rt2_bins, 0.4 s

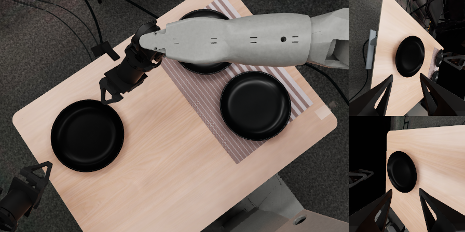R 607 91 121, 1 66 -75, 18 -74 -65, 62. L 540 343 122, 34 -58 -75, 18 -74 65, 62. Camera 366 79 917, 12 -11 -99, -59 -80 1

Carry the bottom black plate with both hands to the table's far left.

1 128 128 128 128 128 128 78 128 128 128 128 128 128 77
